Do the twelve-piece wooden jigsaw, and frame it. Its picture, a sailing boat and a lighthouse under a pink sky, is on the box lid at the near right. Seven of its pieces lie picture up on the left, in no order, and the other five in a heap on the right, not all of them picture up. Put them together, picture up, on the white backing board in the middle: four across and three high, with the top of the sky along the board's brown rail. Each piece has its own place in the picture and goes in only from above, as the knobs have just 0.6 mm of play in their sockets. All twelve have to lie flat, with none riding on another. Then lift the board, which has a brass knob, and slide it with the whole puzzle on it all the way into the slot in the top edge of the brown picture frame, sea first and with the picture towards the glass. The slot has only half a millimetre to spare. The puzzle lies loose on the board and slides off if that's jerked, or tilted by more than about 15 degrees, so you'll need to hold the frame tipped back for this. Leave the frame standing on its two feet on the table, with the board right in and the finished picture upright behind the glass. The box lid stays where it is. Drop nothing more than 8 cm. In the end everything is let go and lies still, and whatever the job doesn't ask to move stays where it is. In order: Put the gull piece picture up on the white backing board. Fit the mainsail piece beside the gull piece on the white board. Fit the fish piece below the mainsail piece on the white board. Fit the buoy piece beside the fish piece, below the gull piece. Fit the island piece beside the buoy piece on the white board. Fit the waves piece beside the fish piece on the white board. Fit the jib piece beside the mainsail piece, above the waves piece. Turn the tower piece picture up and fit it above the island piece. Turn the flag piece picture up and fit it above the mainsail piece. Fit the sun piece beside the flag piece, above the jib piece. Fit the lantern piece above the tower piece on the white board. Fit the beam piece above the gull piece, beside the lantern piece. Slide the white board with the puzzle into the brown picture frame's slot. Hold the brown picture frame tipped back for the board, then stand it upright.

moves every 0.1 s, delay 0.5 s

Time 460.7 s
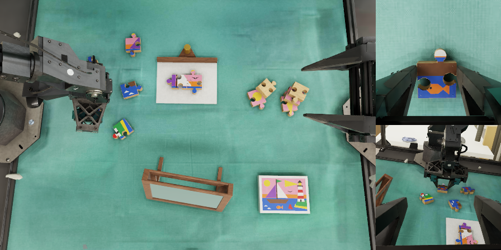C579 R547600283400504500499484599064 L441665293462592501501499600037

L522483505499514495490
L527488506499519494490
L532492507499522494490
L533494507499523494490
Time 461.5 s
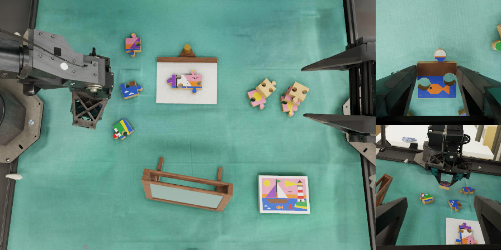C579 R547600283400504500499484599064 L448658295467594506522501598037

L534496508501523496490
L535495508502523496490
L535494508502523497490
L535494508502523497490
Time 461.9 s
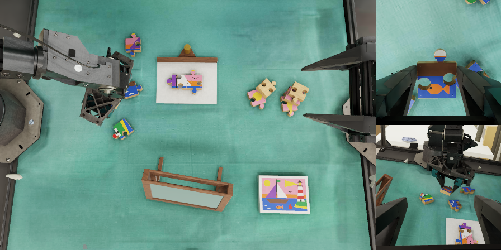C579 R547600283400504500499484599064 L457657298473595513548502588037

L534494508502523497490
L535494508503523497490
L535493508503523498490
L535494508504523498490
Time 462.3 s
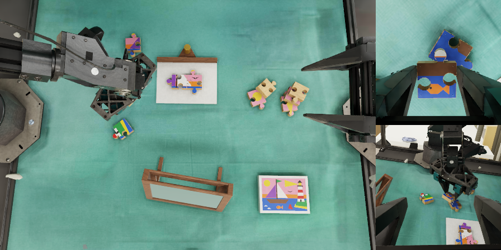C579 R547600283400504500499484599064 L467657301479596520570500571037

L536493508504523498490
L536492508504523498490
L535492508505523499490
L533491507505521499490
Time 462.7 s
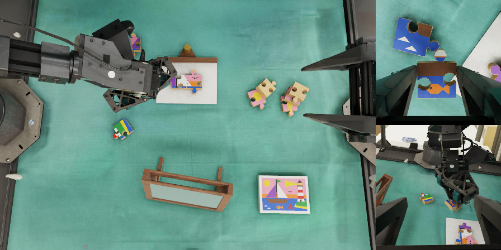C579 R547600283400504500499484599064 L477657303486595526587500549037

L526491505504515498490
L523493503504513498490
L521496501504513499490
L520495501504512498490
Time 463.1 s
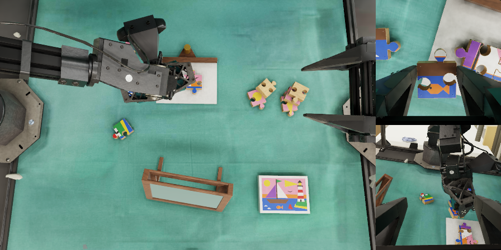C579 R547600283400504500499484599064 L487657306492594533597500524037

L515496499502508498490
L512497497501505497490
L509498496501502497490
L508498496501502497490
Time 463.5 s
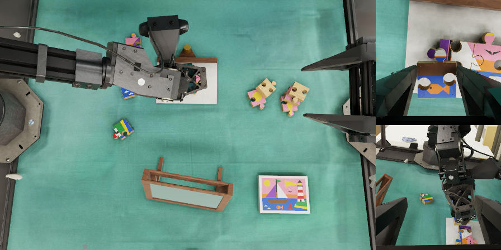C579 R547600283400504500499484599064 L493658307496593537600501507037

L506499495501502497490
L506497497501501497490
L505496498
L505495500
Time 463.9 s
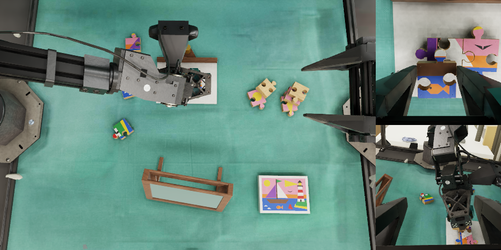C579 R547600283400504500499484599064 L495659307498592538600502501037

L504494501
L504494501
L505494501
L504494500
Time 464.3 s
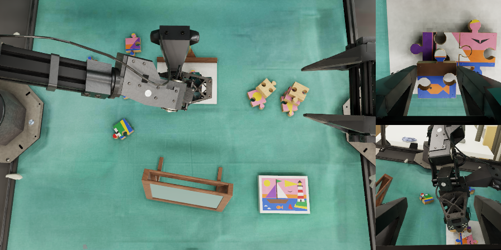C579 R547600283400504500499484599064 L495660305499592539600501501037

L503494500
L503495500
L503495500
L503495500
L502496500
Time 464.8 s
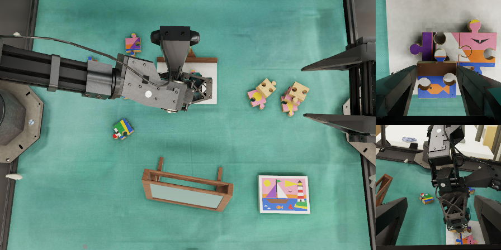C579 R547600283400504500499484599064 L496660306499592539600501500037

L502498500
L501498500
hold
hold
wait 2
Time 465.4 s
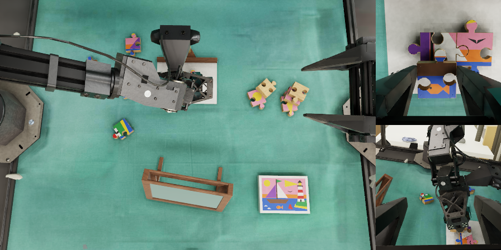C579 R547600283400504500499484599064 L496659306501592539600499500037

L500501499500502500490
L500501498
L500502498
L498503498
L498504498
L498505498
L497505498
L497506498
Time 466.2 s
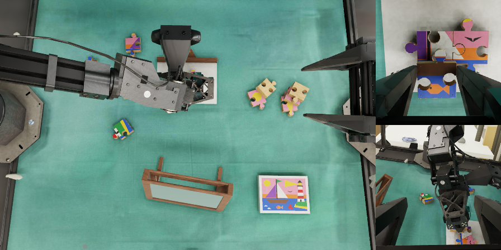C579 R547600283400504500499484599064 L497659305502592539600498499037

L497506499
L496507499
L496507500
L496507500
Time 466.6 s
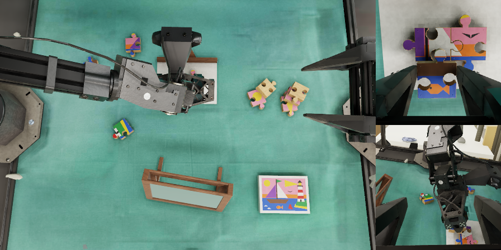C579 R547600283400504500499484599064 L497659304503592539600498498037

L496507500
L496507500
L495506501
L496506500
L498504500
L499503500
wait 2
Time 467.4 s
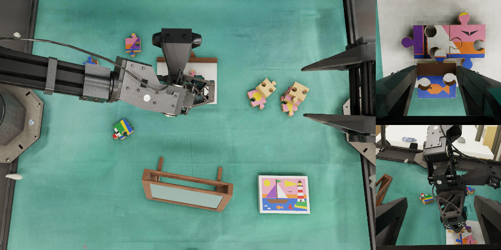C579 R547600283400504500499484599064 L497659304503592539600498498037

hold
hold
L499503500
L498504500
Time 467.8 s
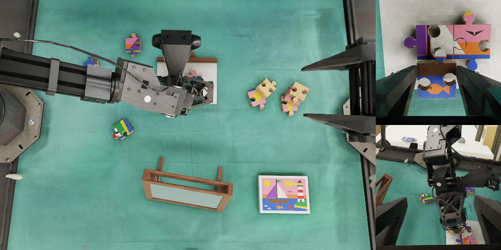C579 R547600283400504500499484599064 L497661304502592539600499498037

L499505500
L499505500
L499503500
hold
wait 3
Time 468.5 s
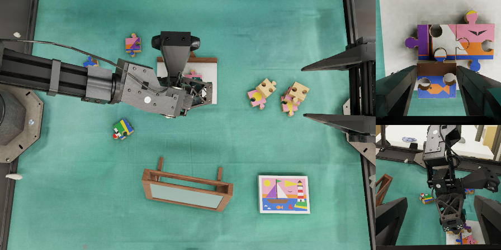C579 R547600283400504500499484599064 L496662304502592539600499498037

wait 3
L500501500
L501502500
L502504500
L501505501
L501503501
hold
L501501499
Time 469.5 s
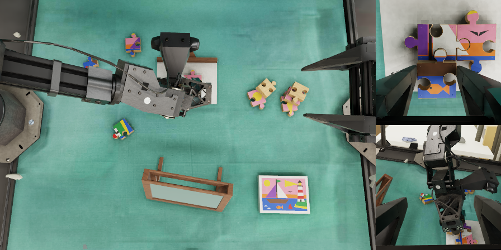C579 R547600283400504500499484599064 L496663304502592539600499498037

L501500497
L501500498
hold
hold
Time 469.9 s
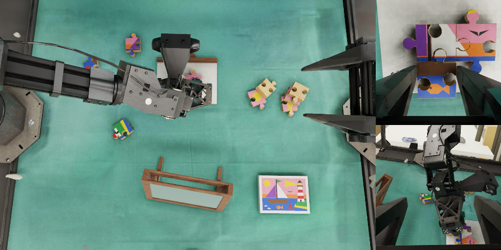C579 R547600283400504500499484599064 L496664304502592539600499498037

hold
hold
hold
L502499500
L501499500500501500514
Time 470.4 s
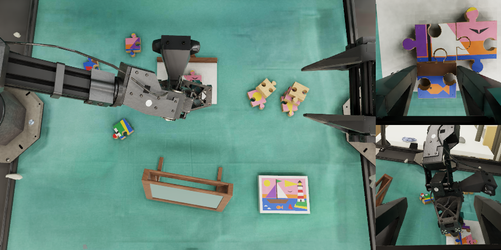C579 R547600283400504500499484599064 L496664303501592540600499498037

L501499500499501500506
L502499500
hold
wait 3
L502494500500500498500
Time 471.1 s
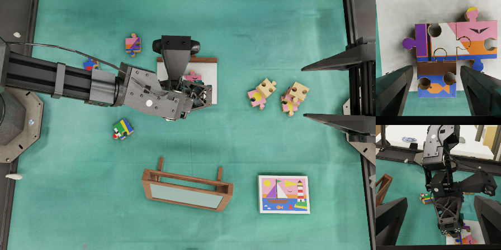C579 R547600283400504500499484599064 L496664303501592539600499498043

L502490501500499497500
L500485501
L498479501
L495482502499506501500
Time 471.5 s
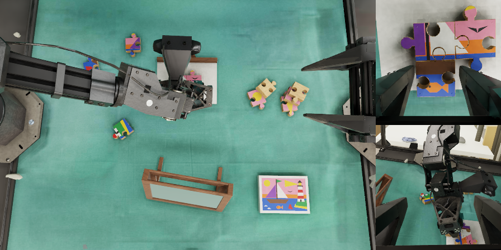C579 R547600283400504500499484599064 L497664303502592539600499497042

L492487504497512504500
L487492505496516505500
L483496506496518506500
L482496506495519506505
L482498506495519506505
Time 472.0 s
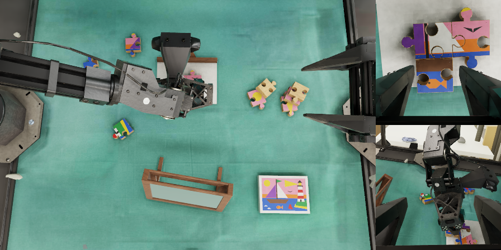C579 R547600283400504500499484599064 L497660303504592538600498494042

L482498506495518505505
L482499505495518504500
L482498505495519504500
L481499505495519504500
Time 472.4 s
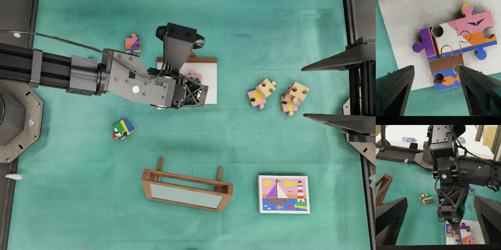C579 R547600283400504500499484599064 L493659304505594532595506470044

L481499505495519504500
L482499504495519503500
L481500504495519503505
L482499505495519502505
